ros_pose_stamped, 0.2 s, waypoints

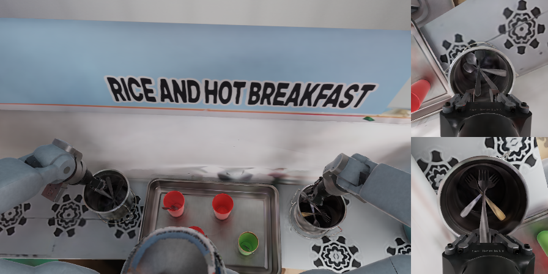R 364 -352 143, 9 19 -98, -89 46 1, 18. L 364 328 199, 18 -9 -98, 44 90 0, 30. Camera -30 -46 1232, 49 3 -87, 4 -100 -1
right_pose: {position: {x: 0.3636, y: -0.3518, z: 0.1429}, orientation: {x: -0.516, y: 0.850, z: 0.058, w: 0.089}}
right_gripper: {position: 0.0176}
left_pose: {position: {x: 0.3640, y: 0.3278, z: 0.1987}, orientation: {x: 0.223, y: 0.969, z: -0.023, w: 0.100}}
left_gripper: {position: 0.0304}

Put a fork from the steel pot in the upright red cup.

right_pose: {position: {x: 0.3646, y: -0.3352, z: 0.2045}, orientation: {x: -0.516, y: 0.850, z: 0.056, w: 0.092}}
right_gripper: {position: 0.0000}
left_pose: {position: {x: 0.3640, y: 0.3275, z: 0.1989}, orientation: {x: 0.224, y: 0.969, z: -0.023, w: 0.100}}
left_gripper: {position: 0.0315}
